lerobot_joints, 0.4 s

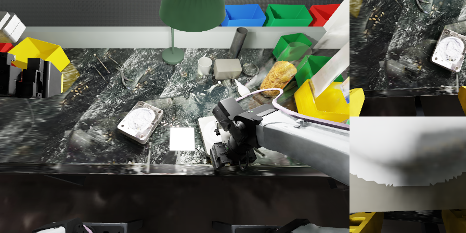R joints 24 91 48 -49 0 14, 215 -154 26, -4 -2 -100, 18 -98 1, 57. L joints 12 78 98 -83 6 12, 280 291 317, 48 0 -88, -3 -100 -2, 94. Camera 70 8 559, 50 1 -87, 1 -100 -1
{"right_j1.pos": 24.1, "right_j2.pos": 91.2, "right_j3.pos": 48.2, "right_j4.pos": -49.1, "right_j5.pos": 0.1, "right_j6.pos": 14.0, "right_grip.pos": 60, "left_j1.pos": 11.9, "left_j2.pos": 77.5, "left_j3.pos": 98.2, "left_j4.pos": -82.5, "left_j5.pos": 5.8, "left_j6.pos": 12.2, "left_grip.pos": 100}

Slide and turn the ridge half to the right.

{"right_j1.pos": 22.0, "right_j2.pos": 99.4, "right_j3.pos": 57.3, "right_j4.pos": -49.2, "right_j5.pos": 0.1, "right_j6.pos": 11.0, "right_grip.pos": 59, "left_j1.pos": 11.9, "left_j2.pos": 77.5, "left_j3.pos": 98.2, "left_j4.pos": -82.5, "left_j5.pos": 5.8, "left_j6.pos": 12.2, "left_grip.pos": 100}
